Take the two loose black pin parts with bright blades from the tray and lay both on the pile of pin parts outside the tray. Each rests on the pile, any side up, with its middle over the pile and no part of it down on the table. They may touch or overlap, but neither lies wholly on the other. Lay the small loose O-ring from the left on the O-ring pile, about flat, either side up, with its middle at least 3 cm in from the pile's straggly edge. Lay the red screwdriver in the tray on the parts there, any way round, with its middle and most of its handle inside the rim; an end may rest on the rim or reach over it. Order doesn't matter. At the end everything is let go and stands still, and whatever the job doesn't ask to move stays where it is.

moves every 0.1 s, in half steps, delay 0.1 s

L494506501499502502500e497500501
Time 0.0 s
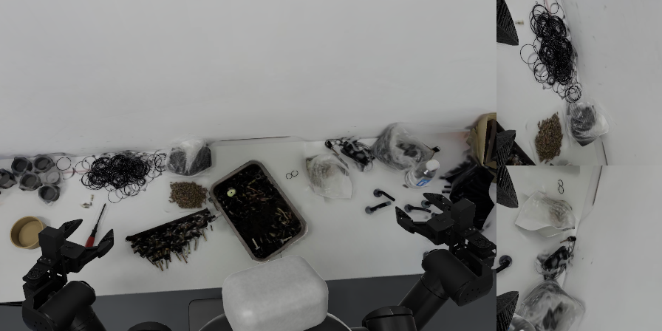C569 R615780334465558574591501542093e584773232 L392783317526560576595497470093e428769211

L482520502493506510500e487496506
L464538500487512520500e476494511
L452556500480518527500e466490516
L440576489472524532500e458486520
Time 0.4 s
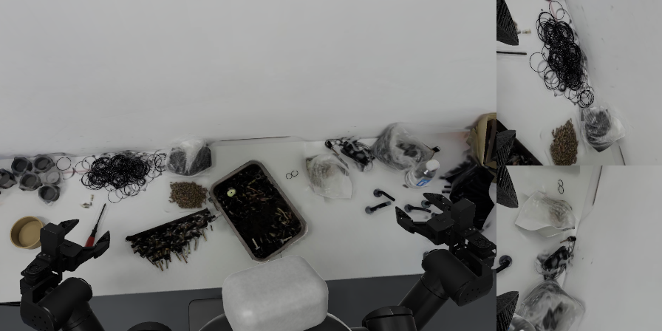C569 R615780334465558574591501542093e584773232 L388787317524565572594503466093e425769212

L433588478463530535500e453482524
L427596462455534535500e450478525
L425592446451536535500e450476525
L423586428448534533500e454474522
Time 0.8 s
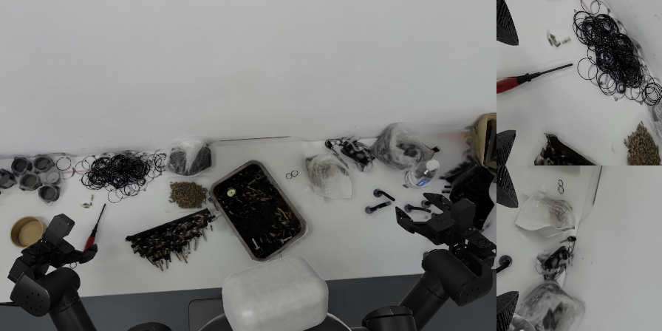C569 R615780334465558574591501542093e584773232 L373806311515589543580515442093e415764217

L426572420448532528500e458476520
L433552423452526521500e465478520
L448534437461520515500e473482516
L469518460477512509500e483488511
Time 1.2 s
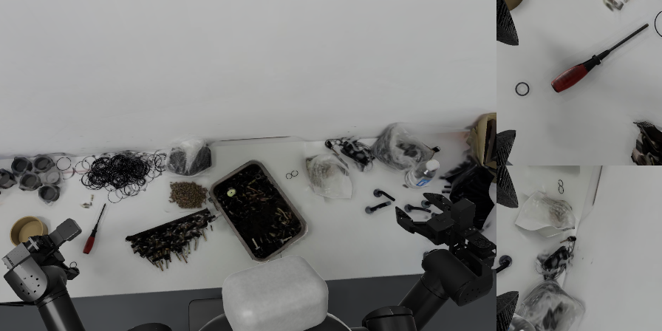C569 R615780334465558574591501542093e584773232 L358820295503600507563504423093e408760220

L488506485491504503500e493494503
L498500496
hold
hold
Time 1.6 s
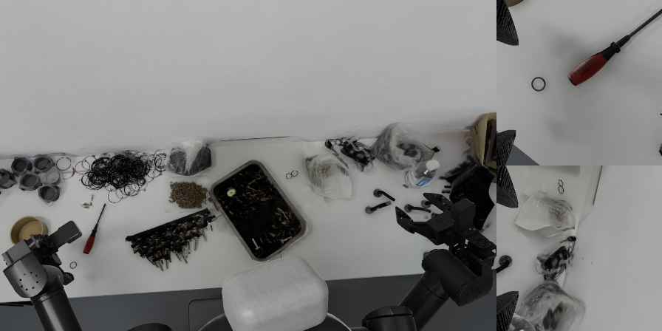C569 R615780334465558574591501542093e584773232 L356821291500600500560500420093e406759221

hold
L499504502500500500460
L499508502500500500460
L501510503500500500460
L501510503500500500464e482484491
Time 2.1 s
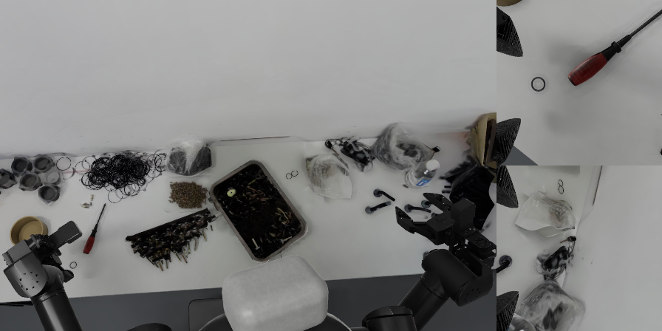C569 R615780334465558574591501542093e584773232 L355822291500600500561500420063e406759221

L501510503500500500480e477480487
L498510496496502502489
L501512498
L500512500
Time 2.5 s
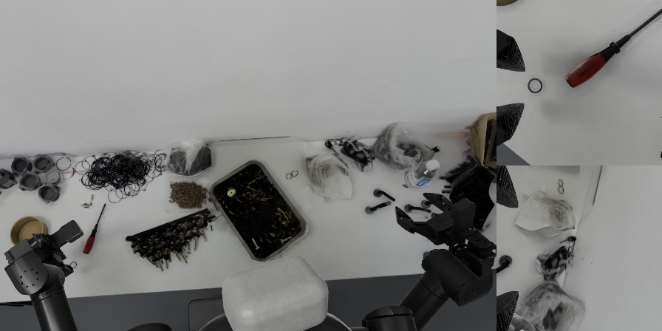C569 R615780334465558574591501542093e584773232 L356824292500600500560500420037e403756220

L499510502e487486491
L501508503e482484491
L498510496
L501512498
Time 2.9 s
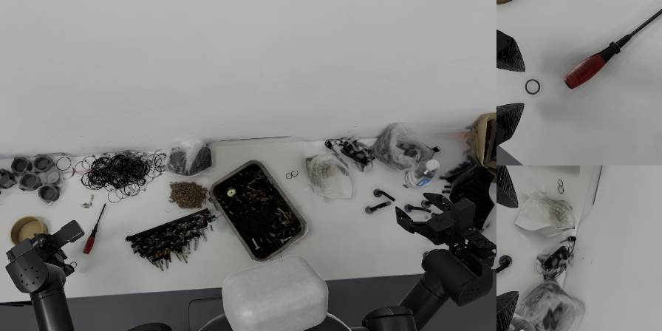C569 R615780334465558574591501542093e584773232 L355826293500600500561500420036e401754219

L501512498
L502510501e489488495
L502510504e486486496
L498510499
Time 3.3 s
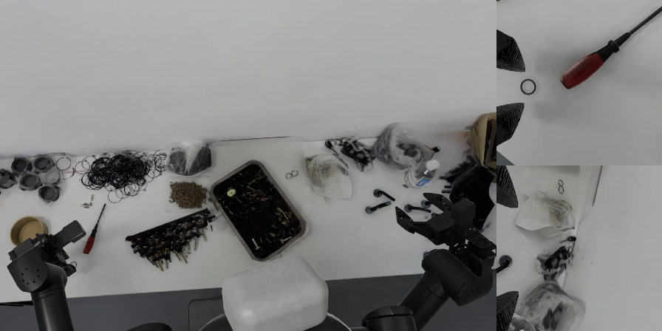C569 R615780334465558574591501542093e584773232 L356828293500600500561500420036e400754219

L501512498
L501510498
L501510503
L501512503
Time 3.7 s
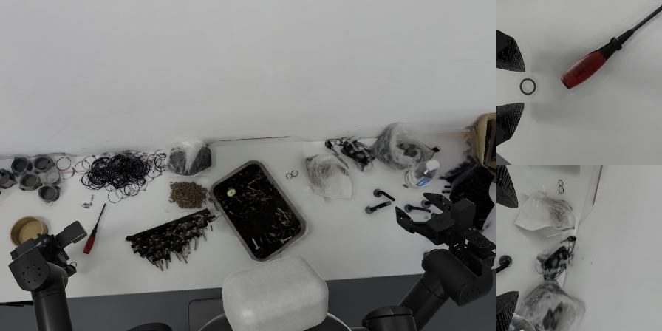C569 R615780334465558574591501542093e584773232 L355830293500600499560500420036e399753219

L503512502e491490496
L503512502e491488496
L498510496
L499510497
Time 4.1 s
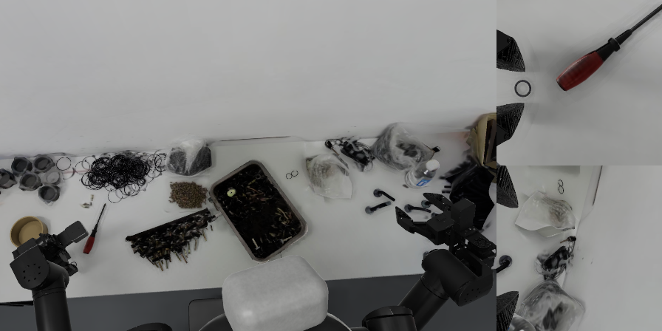C569 R615780334465558574591501542093e584773232 L356832293500600500560500420036e398752220

L501510498
L502510501
L502510501
L502508501
